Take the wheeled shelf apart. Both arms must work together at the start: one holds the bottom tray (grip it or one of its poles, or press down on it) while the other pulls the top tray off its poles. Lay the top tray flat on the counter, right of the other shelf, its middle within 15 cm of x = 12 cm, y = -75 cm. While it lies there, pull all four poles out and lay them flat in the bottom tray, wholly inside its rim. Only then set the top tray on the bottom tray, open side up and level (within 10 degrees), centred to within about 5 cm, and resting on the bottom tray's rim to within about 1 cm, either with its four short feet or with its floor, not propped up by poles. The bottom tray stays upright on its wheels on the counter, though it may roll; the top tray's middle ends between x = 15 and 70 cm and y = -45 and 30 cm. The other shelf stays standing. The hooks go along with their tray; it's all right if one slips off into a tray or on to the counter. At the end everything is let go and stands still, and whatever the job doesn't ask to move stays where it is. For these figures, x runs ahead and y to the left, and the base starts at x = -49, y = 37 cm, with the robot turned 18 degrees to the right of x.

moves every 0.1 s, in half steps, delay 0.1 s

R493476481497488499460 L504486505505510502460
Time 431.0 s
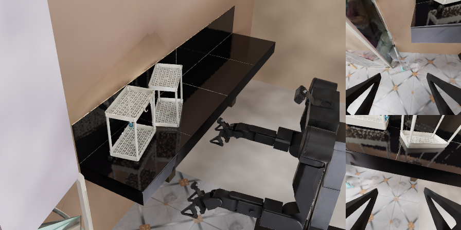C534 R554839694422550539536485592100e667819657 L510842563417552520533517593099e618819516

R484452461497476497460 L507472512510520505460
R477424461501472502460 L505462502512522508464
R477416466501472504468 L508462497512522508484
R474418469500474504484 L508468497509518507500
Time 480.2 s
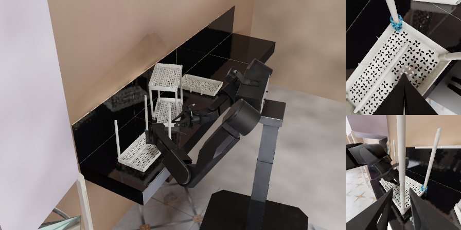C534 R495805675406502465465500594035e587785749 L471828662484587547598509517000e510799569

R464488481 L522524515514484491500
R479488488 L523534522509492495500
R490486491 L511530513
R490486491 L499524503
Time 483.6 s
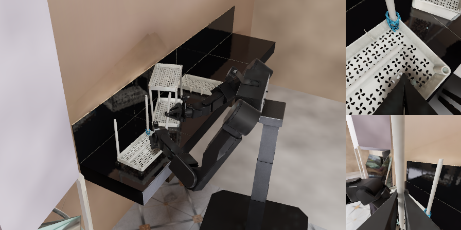C534 R487788672408489462462498593010e580783748 L476835667485582555596499528000e516805570

R506516500 L532586459480498486500
R503512503 L532586459480498486500
R501506504 L532586459480498486500
R499506504 L533586461480500486500
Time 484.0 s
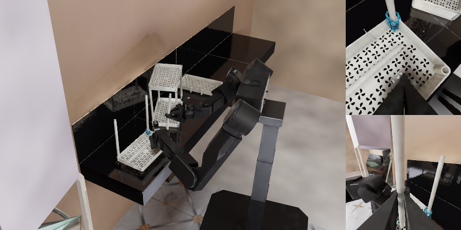C534 R488789672408490462462499593010e581784748 L476835667485582555596499528000e516805570

R499504504 L532586459480500486500
R499504503 L532586459480498486500
L530586460480498486500
L532586459480498486500
L520562472484500491500
L507536485490500495500
L507536485490500495500
L496514495493500498500
L484490503499500503500
L483460500
L488436496
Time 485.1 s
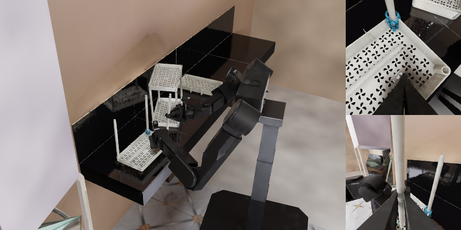C534 R488789672408490462462499593010e581784748 L476835666486584552596498527000e516804570

L485438499505500507500
R501500497510498492491 L467442480517496511540
R502502495518498485491 L461456454523494511540
R504490492526496483491 L450464429523492511540
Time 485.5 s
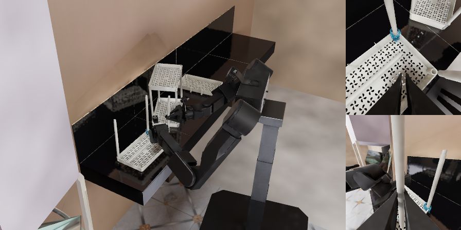C534 R488795671408501462462498592010e579783748 L473823666483577561596499527028e515803567

R501474496530494483491 L451478420520492510520
R500472494530494483491 L452480426521494512507
R499480492532494482491 L453476427523494511500
R495484487529492481491 L452478426522492509500
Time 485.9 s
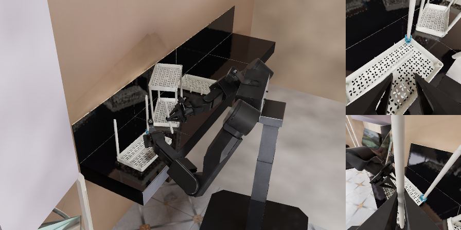C534 R488795670411524462458487590010e575777750 L467820656478566572596500529047e517802556

R490486482529490481491 L452480424520492510500
R481490477528488482491 L454482425520492510500
R477494466526486482491e436474482 L451486422520492510500
R468504465527488480491e431478473 L451488420520492508500
